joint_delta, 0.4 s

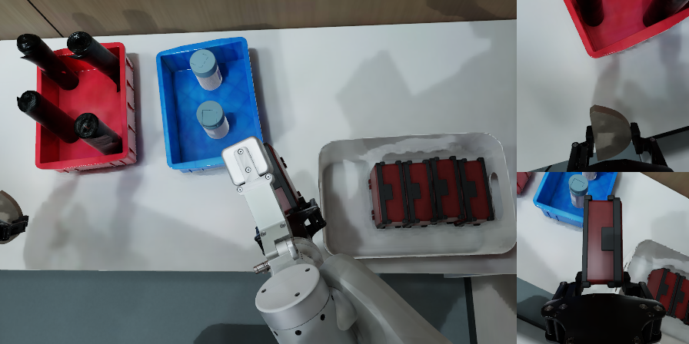R joints 97 46 -99 -92 115 50 -36, 558 -171 234, 50 11 -86, 44 -88 15, 46. L joints -69 47 72 -76 -104 62 32, 556 302 138, 34 -3 -94, -21 -98 -4, 45. Camera 459 -194 861, 25 10 -96, 4 -100 -9

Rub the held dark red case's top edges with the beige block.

R499547507513583477449454 L469438573668574528345495
